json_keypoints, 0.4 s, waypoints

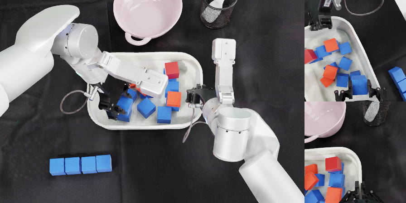R 505 -114 64, 65 8 -76, -4 -99 -14, 4. L 465 63 111, -13 -32 -94, -92 40 -1, 29. Camera 91 22 1110, 35 -2 -94, -6 -100 0
{"right": {"points": [426.9, -123.9, 154.9, 505.2, -101.9, 65.8, 504.2, -125.7, 62.3]}, "left": {"points": [481.0, 101.6, 224.1, 442.8, 73.1, 111.2, 488.1, 53.3, 111.7]}}

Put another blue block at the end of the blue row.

{"right": {"points": [427.0, -123.8, 154.9, 505.2, -103.8, 65.6, 504.4, -123.6, 62.7]}, "left": {"points": [388.1, 113.2, 214.6, 373.1, 73.3, 102.0, 392.9, 70.5, 102.1]}}
